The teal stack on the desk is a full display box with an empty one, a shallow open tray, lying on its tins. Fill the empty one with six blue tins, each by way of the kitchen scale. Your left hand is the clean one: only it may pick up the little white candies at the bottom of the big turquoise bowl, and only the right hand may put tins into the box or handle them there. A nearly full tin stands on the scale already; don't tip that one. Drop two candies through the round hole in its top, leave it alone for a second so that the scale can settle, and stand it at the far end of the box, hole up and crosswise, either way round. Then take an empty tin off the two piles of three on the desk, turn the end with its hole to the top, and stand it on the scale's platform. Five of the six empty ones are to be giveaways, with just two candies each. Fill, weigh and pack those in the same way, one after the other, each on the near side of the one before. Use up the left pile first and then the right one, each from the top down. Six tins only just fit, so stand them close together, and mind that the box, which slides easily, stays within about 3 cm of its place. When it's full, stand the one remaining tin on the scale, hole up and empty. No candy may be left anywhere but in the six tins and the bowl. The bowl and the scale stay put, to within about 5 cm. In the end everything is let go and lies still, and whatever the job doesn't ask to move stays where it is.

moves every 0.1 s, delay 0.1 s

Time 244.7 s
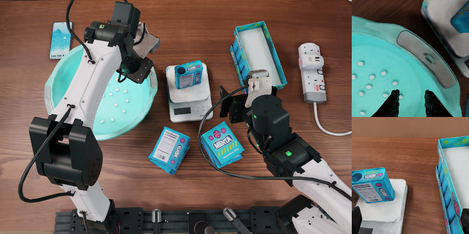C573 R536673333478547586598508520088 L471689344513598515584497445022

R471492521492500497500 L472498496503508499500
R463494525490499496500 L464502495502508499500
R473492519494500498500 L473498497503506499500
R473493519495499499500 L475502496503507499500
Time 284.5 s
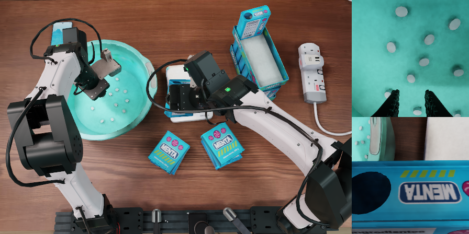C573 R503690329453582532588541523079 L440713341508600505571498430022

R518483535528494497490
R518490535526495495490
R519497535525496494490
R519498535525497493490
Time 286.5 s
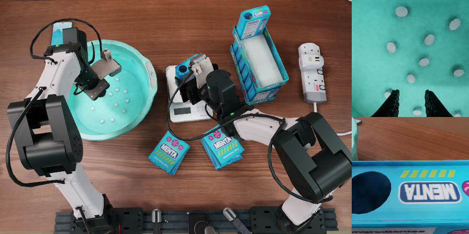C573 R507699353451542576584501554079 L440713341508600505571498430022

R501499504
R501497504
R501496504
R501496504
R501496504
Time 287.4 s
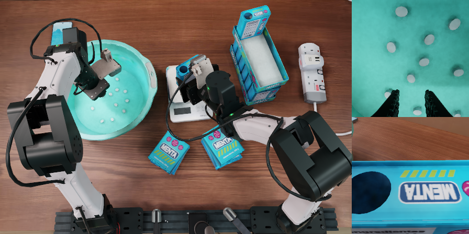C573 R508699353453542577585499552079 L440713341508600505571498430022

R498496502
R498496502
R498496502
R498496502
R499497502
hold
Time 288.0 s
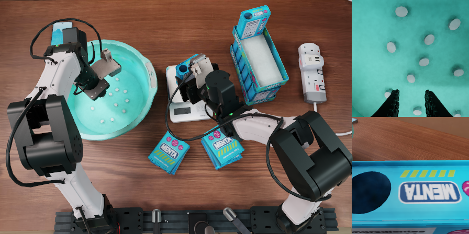C573 R508699354453542578585499552079 L440713341508600505571498430022

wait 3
R500505500
R500510500500502500490
R500514499
R501516498
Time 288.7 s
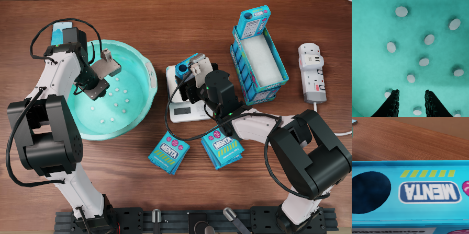C573 R507700354453541578585498552079 L440713341508600505571498430022

R503514498
R504514497
R504511496
R504510496
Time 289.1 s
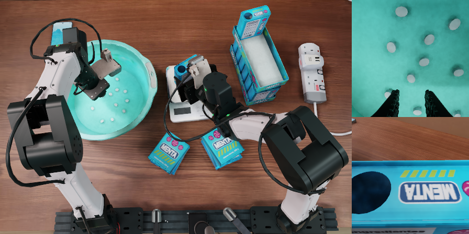C573 R507702355453540579586498552079 L440713341508600505571498430022

R504509496498501499514
R504509496498501499511
R504508496498501499510
R504508496
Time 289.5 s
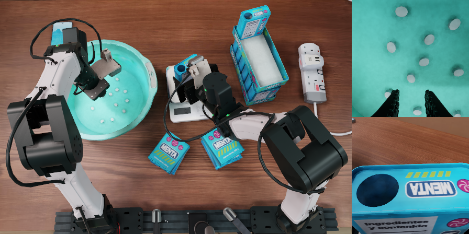C573 R507702355454540579586498551087 L440713341508600505571498430022

R504508496
R504508496
R502506497
R501504498
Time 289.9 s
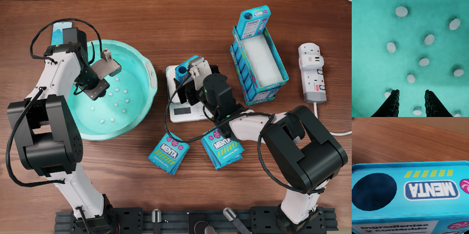C573 R508703354454542579586498551087 L440713341508600505571498430022

R501502499
hold
R501491490501499501500
R503482480501498502500
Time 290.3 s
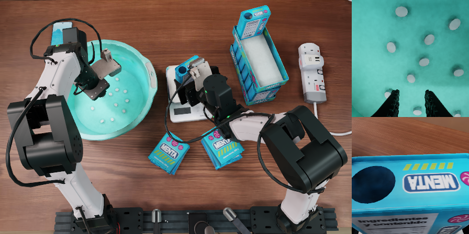C573 R508705352455544578586498551087 L440713341508600505571498430022

R510475470501498502500
R515465469502499502500
R512471478
R509468482498499500500
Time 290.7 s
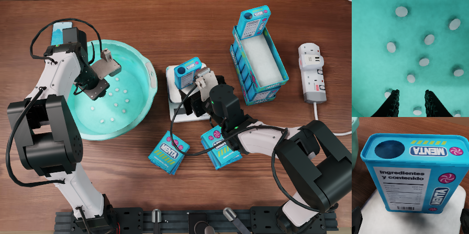C573 R513700342454546576585498552087 L440713341508600505571498430022

R507463482494498498500
R504454485497497500500
R506445489498498501500 L500506500501500500500
R512448487494499498500 L500512501
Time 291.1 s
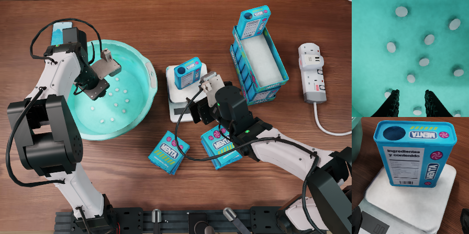C573 R517696335458558570585498552087 L440713341507600506571499430022

R513453490496500499500 L500514498
R511451491497500500500 L500516495
R512458487495500498500 L501518495
R512460487495500498500 L500519494
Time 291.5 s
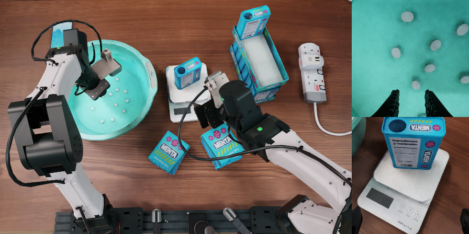C573 R523690327465572560585498553087 L439715342507599509571501430022

R506463497 L501518493497500499500
R505469497501500503500 L501517493496500499500
R507476494498500501500 L500516493496500499500
R508477493498500501500 L500516494496500499500
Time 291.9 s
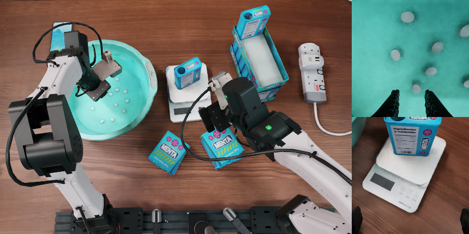C573 R526687322468577555585497553087 L439717342507599510571502430022

R505474497500500503500 L501516494496500499500
R504475497501500503500 L501517493496500499500
R504476497501500503500 L501516493496500499500
R504477498501500503500 L501516493495500499500
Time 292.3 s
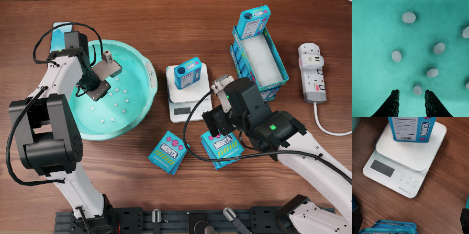C573 R528686319470581551584497553087 L439717342507599510571502430022

R504477498501500503500 L501516493496500499500
R503477498501500503500 L501515494496500499500
R502478501502500504500 L501514494496500499500
R500478503503500504500 L501514494496500499500
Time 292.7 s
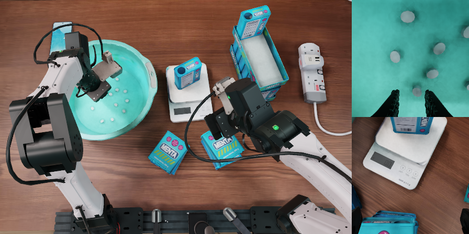C573 R529685317472583548584497554087 L439718342507599509571501430022

R500479504503500504500 L500511494497500499500
R500479504503500504500 L500507496
R500480504503500504500 L500503499
R500481504503500504500
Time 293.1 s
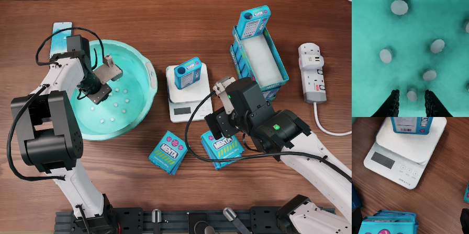C573 R529684318472583548585498553087 L439721341507600506572499430022

R499484503503500504500
R499490501502499503500
R500496500
hold
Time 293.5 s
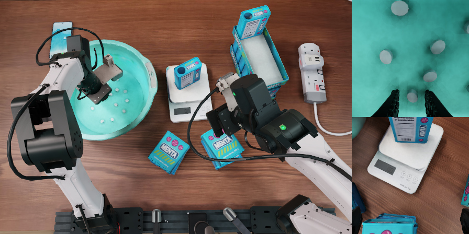C573 R529680319469580551585500553087 L439721341508599506572499430022

hold
hold
hold
L500500500500500500478
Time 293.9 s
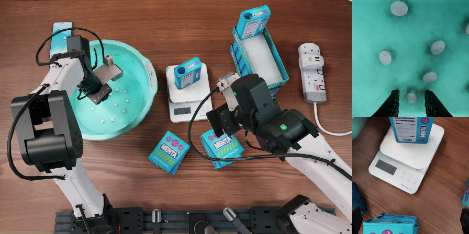C573 R529680318468580550584500554087 L440721341508599506572499430022

L500500500500500500478
L500500500500500500494
L500499500500500500495
L500499500500500500495
L503484507503500500495
L507469514506500499495
L508458511505499499495
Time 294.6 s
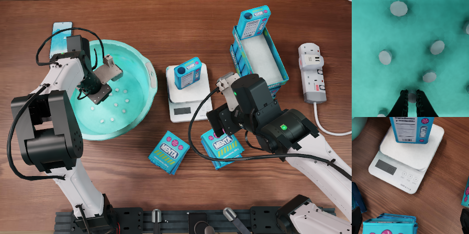C573 R529680318468580550584500554087 L440721340509600505571497430007

L508449511506498499495
L519438513510495498495
L531432515512494497495
L546431516513493496495
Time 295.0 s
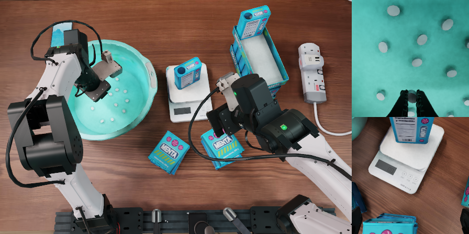C573 R529680318468580550584500554087 L446708340511599506573496432007

L552433515513491495495
L553439513512489497495
L551442512511488498495
L548452512509488499495
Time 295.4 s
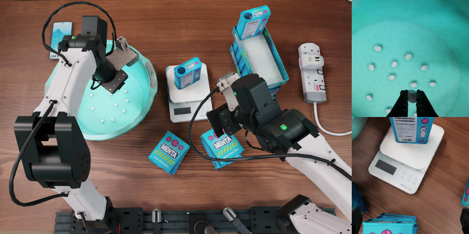C573 R529680318468580550584500554087 L461696342513598513576498435007

L544460511508488499495
L537467510506489499495
L536468509506490498495
L537469510507490498495
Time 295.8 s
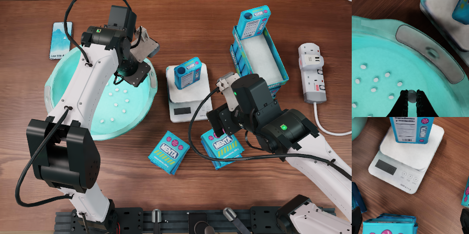C573 R529680318468580550584500554087 L475688344515597517580499440007

L539473509506490498495
L541477511507491498495
L541479513508490498495
L539480514509491497495
